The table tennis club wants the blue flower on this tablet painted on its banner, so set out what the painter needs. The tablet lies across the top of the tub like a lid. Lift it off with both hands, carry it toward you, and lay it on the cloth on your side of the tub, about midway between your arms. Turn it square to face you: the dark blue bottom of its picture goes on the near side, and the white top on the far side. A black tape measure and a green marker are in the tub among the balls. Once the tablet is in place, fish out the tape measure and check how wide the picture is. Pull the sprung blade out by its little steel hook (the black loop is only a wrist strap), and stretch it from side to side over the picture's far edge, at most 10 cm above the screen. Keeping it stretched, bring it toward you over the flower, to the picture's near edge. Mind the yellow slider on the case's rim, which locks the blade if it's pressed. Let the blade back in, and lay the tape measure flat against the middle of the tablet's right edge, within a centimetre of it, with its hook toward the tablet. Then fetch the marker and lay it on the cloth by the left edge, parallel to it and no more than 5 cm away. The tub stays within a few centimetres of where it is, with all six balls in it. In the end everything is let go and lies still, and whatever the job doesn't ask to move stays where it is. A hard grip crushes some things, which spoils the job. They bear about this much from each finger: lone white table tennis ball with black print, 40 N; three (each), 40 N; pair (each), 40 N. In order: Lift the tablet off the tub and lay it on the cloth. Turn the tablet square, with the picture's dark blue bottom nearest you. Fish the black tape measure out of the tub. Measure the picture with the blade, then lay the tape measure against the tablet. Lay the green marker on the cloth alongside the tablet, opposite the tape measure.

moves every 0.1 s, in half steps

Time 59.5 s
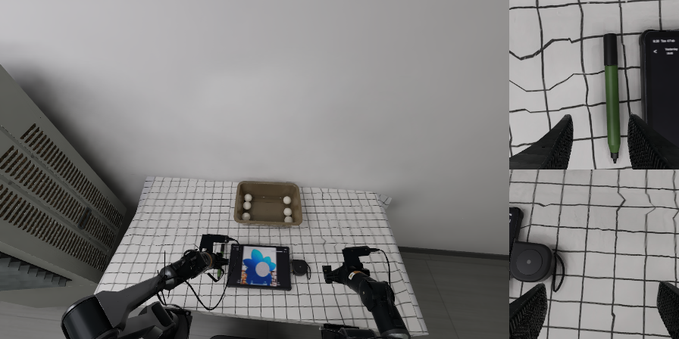C550 R576702307494586551599500510081 L461715318508593536599495491039

L411440497508518497500
L411442493520524504500
L405438493531522506500
L421448494529520506500
L461474489514516505500
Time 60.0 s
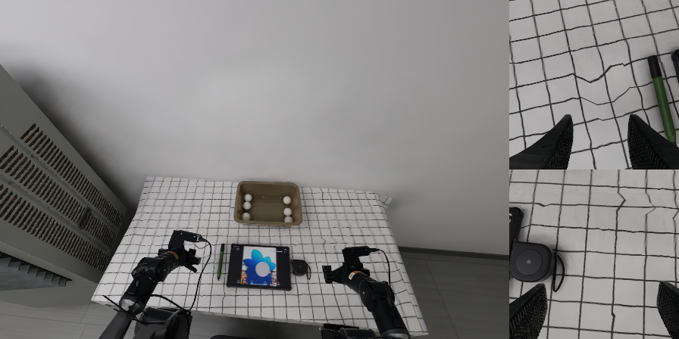C550 R576702307494586551599500510081 L442701319512585551597500477039

L491496489504508500500
L499506490
L499506490
L499506492
L499506492
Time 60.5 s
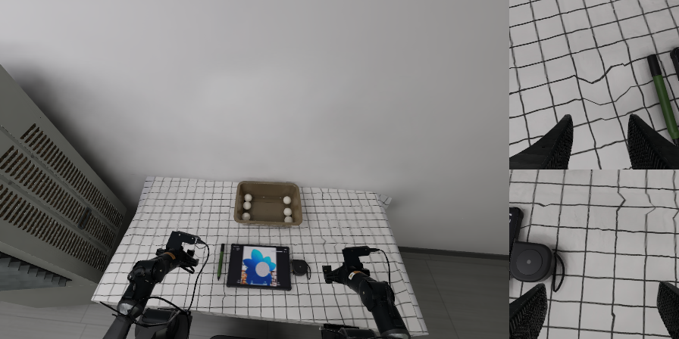C550 R576702307494586551599500510081 L442701318513585551597500475039

L501506492
L502504494
hold
hold
hold
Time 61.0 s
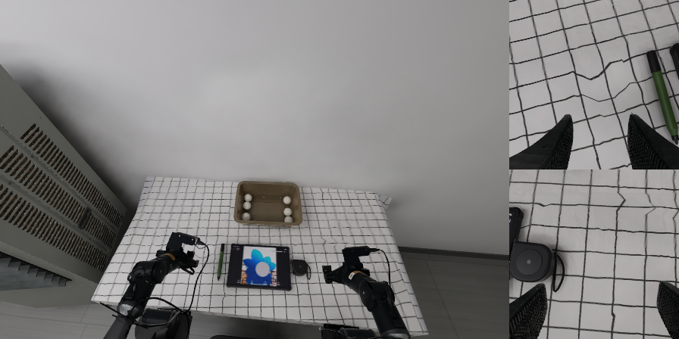C550 R576702307494586551599500510081 L442702318513585550597500475039

hold
hold
hold
hold
hold
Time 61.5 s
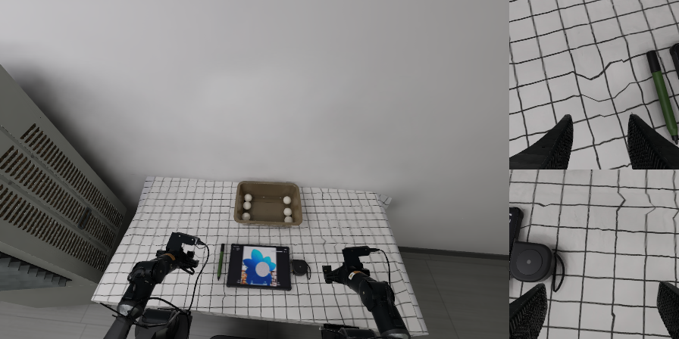C550 R576702307494586551599500510081 L442702318513585550597500475039

hold
hold
hold
hold
hold
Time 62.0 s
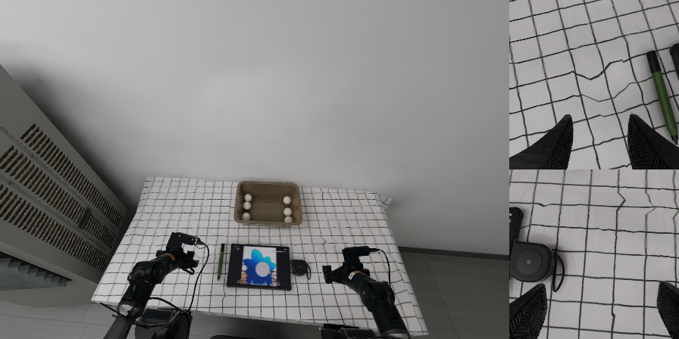C550 R576702307494586551599500510081 L442702318513585550597500475039

done
